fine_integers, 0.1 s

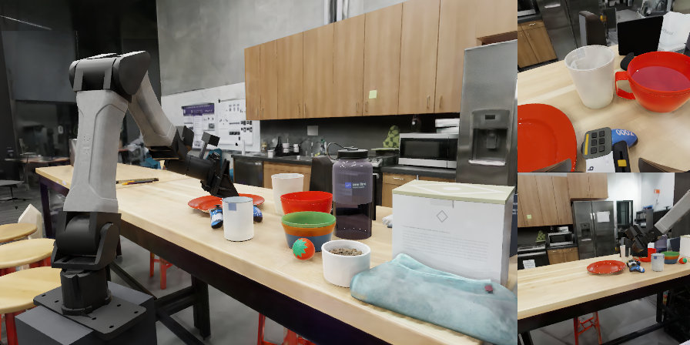R 467 58 82, 76 -55 -35, -61 -78 -9, 74. Camera -265 -484 263, 84 52 -13, 52 -85 -3
46717,5850,8204,22108,-8405,15779,7400

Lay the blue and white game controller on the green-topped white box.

46551,5966,7522,22205,-8373,15595,7400
